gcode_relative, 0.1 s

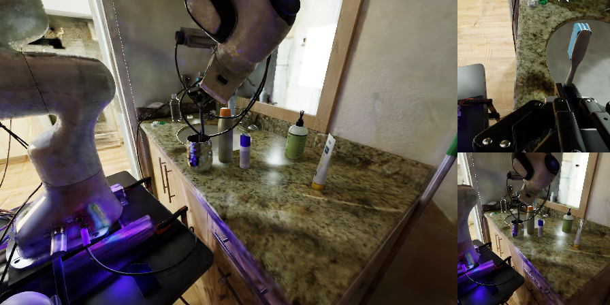R 335 -67 219, 20 80 -56, 97 -25 -1, 10. Camera -18 -507 327, 66 61 -44, 68 -73 2

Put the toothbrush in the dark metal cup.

G91 G1 X-0.1 Y-0.9 Z-11.8 A0.0 B0.0 C0.0 S0.0
